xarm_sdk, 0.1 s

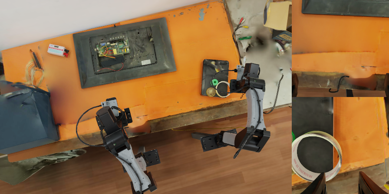R 264 -355 120, 11 -5 -99, -29 -96 2, 37. L 271 278 304, 47 2 -88, 0 -100 -2, 98. Camera 185 155 1408, 11 -3 -99, -25 -97 0
right.set_servo_cartesian([263.8, -355.0, 120.1, 179.1, -6.7, -16.6])
right.set_gripper_position(321)
left.set_servo_cartesian([271.3, 278.1, 304.4, -178.6, -27.8, -0.5])
left.set_gripper_position(850)

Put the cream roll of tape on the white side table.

right.set_servo_cartesian([262.4, -355.8, 112.5, 179.2, -6.5, -16.5])
right.set_gripper_position(311)
